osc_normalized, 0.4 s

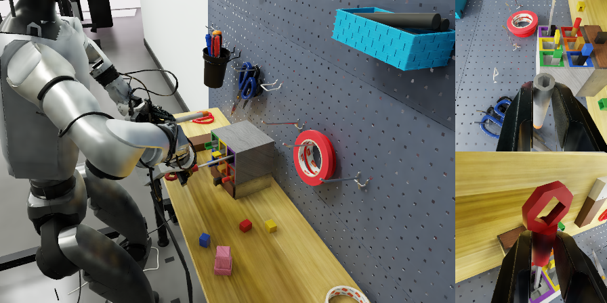R 225 -45 118, 17 54 -82, -25 83 50, 17. L 218 144 150, 67 -74 0, -1 -1 -100, 15. Camera 162 -711 605, 20 81 -55, 97 -24 0

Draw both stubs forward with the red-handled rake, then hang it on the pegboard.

[-0.049, -0.024, 0.072, -0.001, -0.002, 0.003, 1.00, 0.000, 0.000, 0.000, 0.000, 0.000, 0.000, 1.00]
